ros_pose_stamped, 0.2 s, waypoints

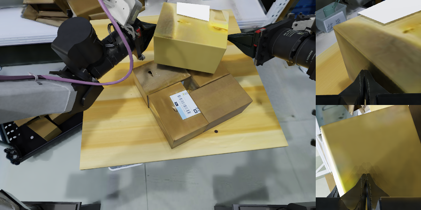R 407 -178 211, 78 48 -41, -37 -19 -91, 0. L 434 11 214, 70 -71 12, -70 -71 -9, 0. Camera 57 -1 548, 44 1 -90, 1 -100 0
right_pose: {position: {x: 0.4069, y: -0.1780, z: 0.2107}, orientation: {x: -0.726, y: 0.422, z: -0.257, w: 0.478}}
right_gripper: {position: 0.0000}
left_pose: {position: {x: 0.4338, y: 0.0113, z: 0.2139}, orientation: {x: 0.599, y: -0.285, z: 0.703, w: 0.256}}
left_gripper: {position: 0.0000}

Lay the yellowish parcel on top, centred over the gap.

right_pose: {position: {x: 0.3621, y: -0.1675, z: 0.2227}, orientation: {x: -0.727, y: 0.394, z: -0.243, w: 0.508}}
left_pose: {position: {x: 0.3708, y: -0.0130, z: 0.2163}, orientation: {x: 0.574, y: -0.327, z: 0.688, w: 0.301}}
left_gripper: {position: 0.0002}
